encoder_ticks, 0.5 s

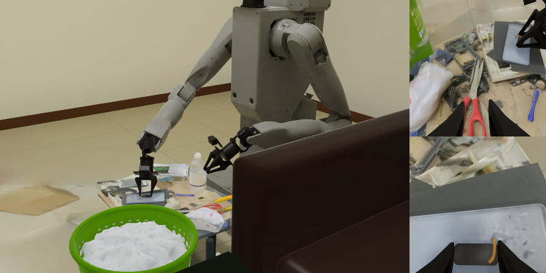R joints -29 -28 56 74 -19 -36 25, 614 -46 51, 32 46 -83, 84 -55 1, 43. L joints -29 11 -12 -123 6 36 -5, 419 132 179, 81 -18 -56, -22 -98 -1, 25. Camera 1364 1494 927, -53 -78 -34, -83 56 0
1713,1726,2680,2892,1829,1635,2332,43,1717,2177,1910,652,2116,2457,1993,25

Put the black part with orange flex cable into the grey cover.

1713,1726,2680,2894,1827,1645,2342,37,1717,2177,1910,652,2116,2457,1993,26
